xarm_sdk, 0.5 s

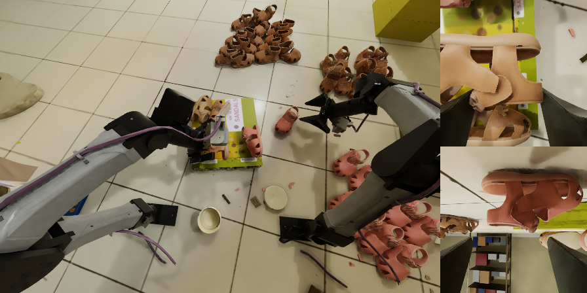R 470 -314 90, 22 52 -82, -93 37 -1, 85. L 243 73 162, 8 -69 -72, -100 -8 -3, 71. Camera 93 8 612, 34 7 -94, 9 -100 -4
right.set_servo_cartesian([470.3, -314.4, 89.5, -179.0, 34.7, -111.0])
right.set_gripper_position(828)
left.set_servo_cartesian([243.2, 73.5, 162.3, -177.8, -43.8, -87.0])
left.set_gripper_position(692)

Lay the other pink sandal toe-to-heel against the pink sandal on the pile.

right.set_servo_cartesian([471.3, -310.8, 86.9, -179.5, 34.4, -111.3])
right.set_gripper_position(838)
left.set_servo_cartesian([244.2, 70.7, 132.2, -180.4, -42.9, -87.4])
left.set_gripper_position(623)
